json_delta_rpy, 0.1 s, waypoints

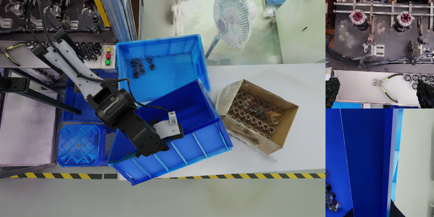R -311 -573 290, -36 -56 -74, -85 -14 52, 14. L 276 272 320, 48 1 -88, 1 -100 -1, 94. Camera -298 -542 851, 20 -4 -98, -1 -100 4

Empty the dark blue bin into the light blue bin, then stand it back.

{"right": {"position": {"x": -1.5, "y": -0.3, "z": 1.2}, "rotation": {"roll": 0.4, "pitch": 0.1, "yaw": -0.5}, "grip": 0.01}, "left": {"position": {"x": -0.1, "y": 0.0, "z": 0.0}}}
